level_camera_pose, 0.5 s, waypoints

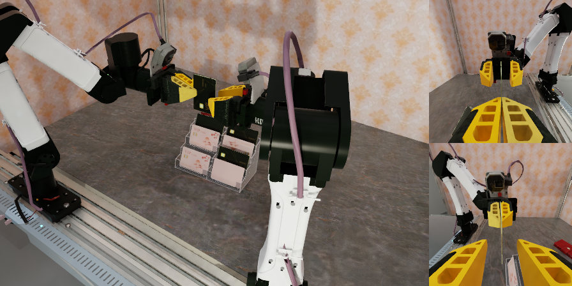R 10 369 701, -86 -2 50, 50 1 86, 40. L -47 367 732, 88 -2 -48, -48 -1 -88, 0. Camera 617, 0 57 82, 100 0 0
R502592425414498550550501586040 L488592433588498452452499412000

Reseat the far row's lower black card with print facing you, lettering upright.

R517588420436503577575484564040 L488597437579542456451500413000
